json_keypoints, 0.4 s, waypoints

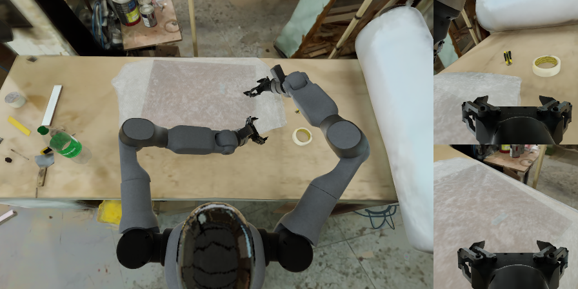R 752 -177 156, 50 50 -70, 71 -71 0, 102. L 542 -241 104, 52 -68 -51, -85 -46 -25, 102. Camera 18 4 1076, 40 -1 -92, 1 -100 1
{"right": {"points": [691.4, -236.9, 240.4, 708.7, -133.6, 156.0, 794.6, -219.8, 155.8]}, "left": {"points": [479.9, -159.3, 165.2, 490.5, -269.5, 88.7, 594.2, -213.2, 119.0]}}

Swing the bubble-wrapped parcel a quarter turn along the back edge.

{"right": {"points": [687.1, -243.0, 244.2, 704.9, -139.4, 160.1, 790.5, -226.0, 159.7]}, "left": {"points": [477.3, -156.4, 171.4, 486.2, -266.8, 95.1, 590.5, -212.0, 124.7]}}
